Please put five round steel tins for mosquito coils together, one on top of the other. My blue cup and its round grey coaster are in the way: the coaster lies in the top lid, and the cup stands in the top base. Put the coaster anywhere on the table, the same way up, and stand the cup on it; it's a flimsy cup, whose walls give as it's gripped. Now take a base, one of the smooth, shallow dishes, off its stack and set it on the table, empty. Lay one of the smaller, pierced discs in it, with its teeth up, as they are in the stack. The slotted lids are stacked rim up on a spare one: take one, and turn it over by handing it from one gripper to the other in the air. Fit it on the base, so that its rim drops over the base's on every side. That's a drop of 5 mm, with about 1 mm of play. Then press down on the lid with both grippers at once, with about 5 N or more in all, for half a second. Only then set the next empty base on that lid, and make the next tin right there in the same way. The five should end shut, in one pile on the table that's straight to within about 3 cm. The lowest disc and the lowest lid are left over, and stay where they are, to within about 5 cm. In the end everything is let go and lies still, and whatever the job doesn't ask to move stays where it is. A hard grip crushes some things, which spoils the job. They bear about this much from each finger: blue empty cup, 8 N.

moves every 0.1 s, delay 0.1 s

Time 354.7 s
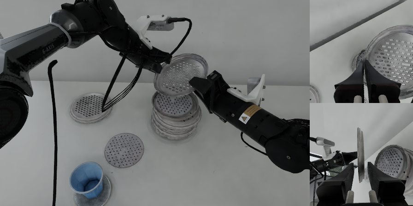C545 R525572333447515583544589512012 L502579357554577533576471442001

R502500499500501500488
R502500499500501500489
R501500499500500500489
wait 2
L499501500500500500516
L499501500500500500516
L499501501500500500511
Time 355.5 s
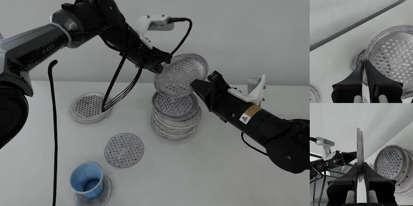C545 R525572333447515583544589512012 L502579357554577533576471442015

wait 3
L497495499
L494489498
L481489505
L469490513
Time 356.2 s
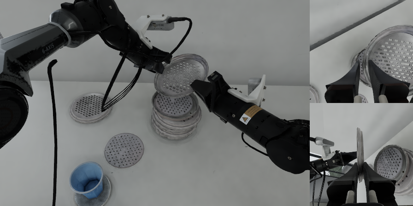C545 R525572333447515583544589512012 L501578357554578532576471442016

L468493515
L479498510
L491501503
R500499500511498482490
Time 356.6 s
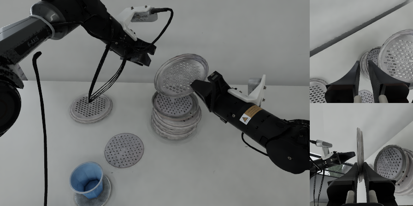C545 R525572333447515583544589512012 L492576362554577534577471443016

R500499501523496463490
R500500501533495449490
R500500500536494443490
R499500500537493442490
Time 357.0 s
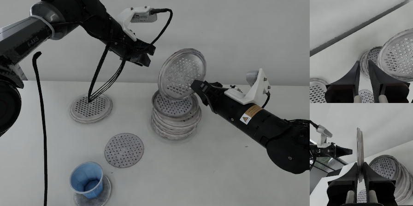C545 R526572333448515584579546541012 L493576361554577533576471442016

R499500500536493442490
R498500499537493441490
R498500499537493441490
R498500499536493441490
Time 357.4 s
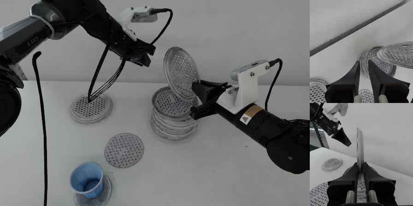C545 R526572333448515584582480554012 L493576361554577533576471442016

R498501499536493442490
R497501499536493442490
R497502499536493442490
R497503498535493442490 L506506506504505503500
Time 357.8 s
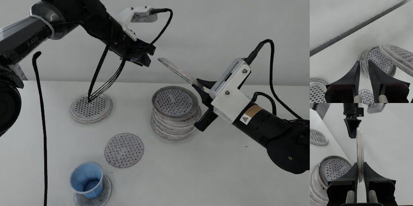C545 R526571334449513585542418538012 L493576361554577533576471442016

R497503498535493442490 L512512512507510505500
R495515501519494458490 L516517516510514507500
R494526503504496474490 L517520517511515509500
R494525503495498488490 L511513511509510507500
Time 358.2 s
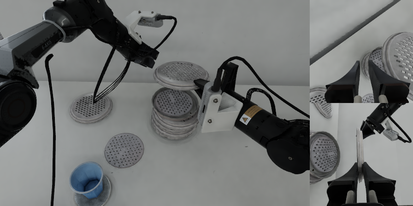C545 R526574334449518584491402515012 L498582366555578531568481429016

R494525504492499493490 L509510511509509506500
R494522504492500495490 L508506511509508505500
R493522505492500495490 L508505513510508505500
R495519504493500496490 L506503510508505504500
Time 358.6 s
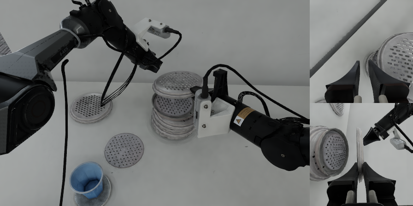C545 R525579335450525583486403521012 L500585368554578531562488422016

R496513502495500498490 L505501509507504503500
R497508501497500499490 L504500509507504503500
R497505500 L504499510507504503500
R498504500 L505499509507504503500
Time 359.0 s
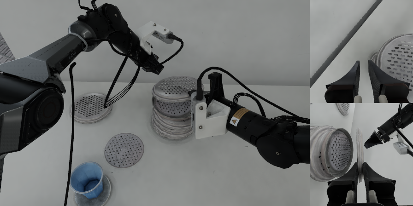C545 R525582335450528582484404523012 L502588370554578531557493418016

R498504500 L505499508507504503500
R497504500 L505499507507504503500
R498503500 L503497506506503502500
R499502500 L502495505505501501500
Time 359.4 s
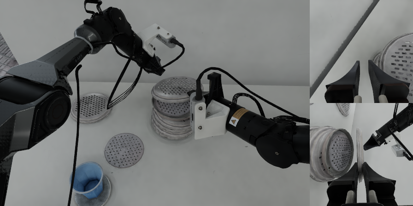C545 R524582335450529581483404524012 L504590371554579531553497415016

L500493504504500501500
L500492504504499500500
L500492503503499500500
L500492503503499500500
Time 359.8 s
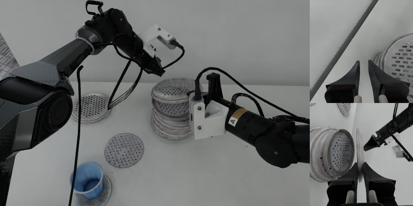C545 R524583335450529581483404524012 L504590372554578531552498415016

L500493502
L500493502
L500494501
L500494501
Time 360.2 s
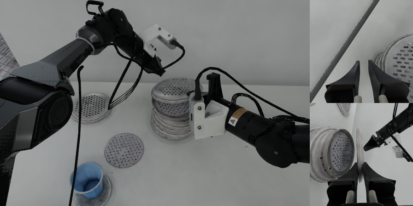C545 R524583335450529581484404524012 L504590372553578533553500415016

L500496500
hold
hold
hold
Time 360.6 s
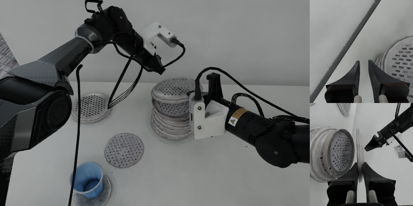C545 R524583335450529581484404524012 L504588373553577534553501415016

hold
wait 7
R498505502 L501509497
R497508504 L502517495
R497509504 L504520494
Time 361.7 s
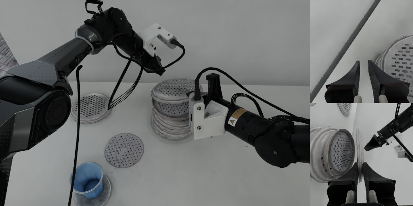C545 R524585336450531581483405526012 L503591372553578533554500416016

R497505504 L505517494
R497500503 L504510496
R498498502 L503507498
R499498502 L502506500
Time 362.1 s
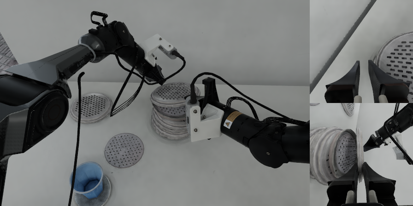C545 R523587336450532581483405527012 L504596370553578533553500416016

R499499501 L501507500
R499499501 L501508500
R500498500 L501507500
R500500500 L501504500
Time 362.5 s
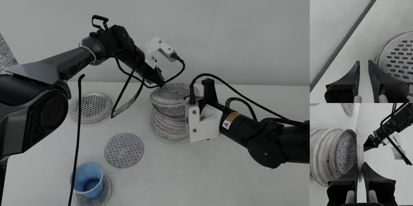C545 R523588337450531581483405526012 L504598370553578534553501415016

R500503500 L501503499
R500503500 L501503499
L501503499
R501499498 L501502499
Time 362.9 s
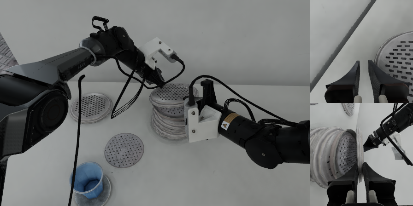C545 R523589337450530581483405526012 L505598370553577534553501415016

R501499498 L501502499
R501499498 L501502499
R501499498 L500502499
L500502499
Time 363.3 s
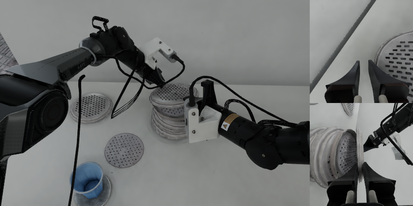C545 R523589337450530581484405525012 L505598370554577534553501415016

L500502500
L500502500
hold
hold
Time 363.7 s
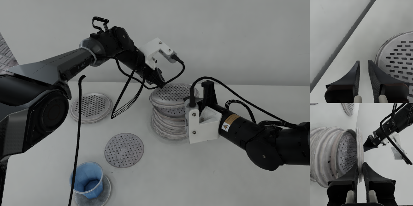C545 R523589337450530581484404525012 L505599370553577534553501415016

hold
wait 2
R500499500500500500540
R500499500499500501540
R500500500499500501540
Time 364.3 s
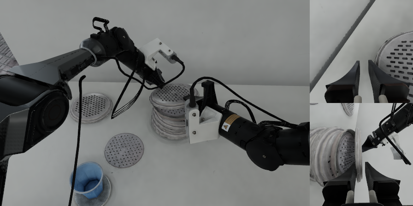C545 R523589337450529581484404525039 L505599370554577534553501415016

R500501500499500500521
R499501500499500500506
hold
hold
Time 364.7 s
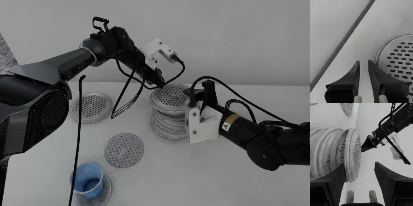C545 R523589337450530581484404525060 L505599370554577534553501415016

hold
L501500498
L502500496
L503501494
L504500493
L505497494
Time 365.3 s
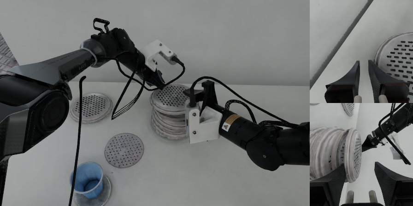C545 R523589336450530581484405526060 L505600369553578532552500415016

L506496494
R503498496 L504496496
R507497490 L503497498
R509498486 L502497499
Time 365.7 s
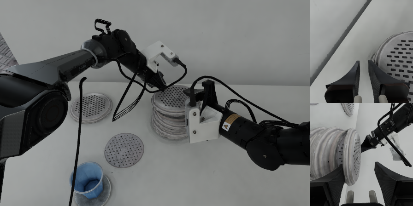C545 R523588336450529582485404525060 L506600367553578532552500415016

R511500483 L502497499
R511501482 L502497498
R511501482 L503496497
R508502488 L504497496
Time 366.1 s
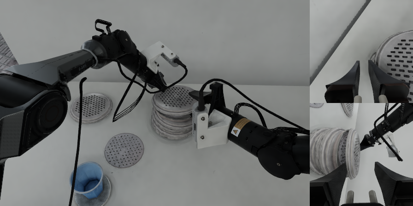C545 R527586331450529582485404525060 L506600367553578532552500415016

R505503493 L504497496
R501499498494500497500 L503497498
R499495499489500493500 L502498499
R498497500490500494500 L500486501
